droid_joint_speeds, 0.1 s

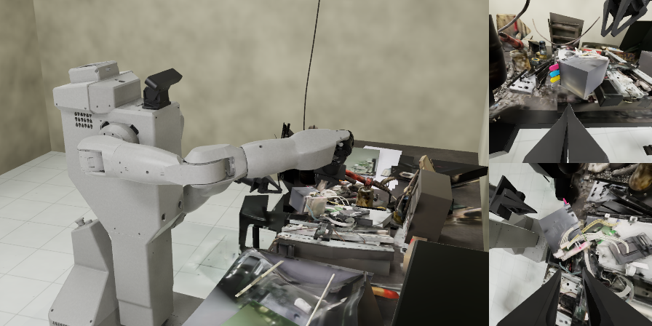R joints -96 -15 90 55 -32 -27 97, 672 74 199, -37 38 -85, 91 32 -26, 31. L joints -10 7 -9 -142 23 52 -26, 488 170 114, 97 -4 -25, -1 -99 12, 0. Torso joints -555. Base. Camera 1118 -1645 920, -37 87 -34, 92 39 0

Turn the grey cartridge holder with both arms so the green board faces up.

[0.17, 0.10, 0.10, -0.20, 0.04, 0.25, -0.01, 0.64, 0.23, -0.03, 0.01, 0.26, 0.00, -0.02, 0.00, 1.00, 0.000, 0.003, 0.000, 0.00]
